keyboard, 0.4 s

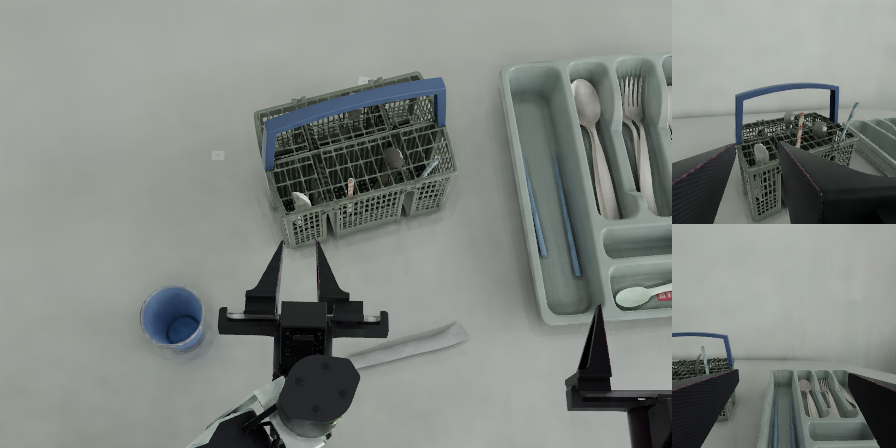R 303 751 208, 0 -1 100, 100 0 0, 89. L -38 770 281, 0 15 99, 100 4 -1, 31. Camera 969, 0 93 38, 100 0 0

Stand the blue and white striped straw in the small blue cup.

L> d92 f1 w35 k2 e1 j1 x1
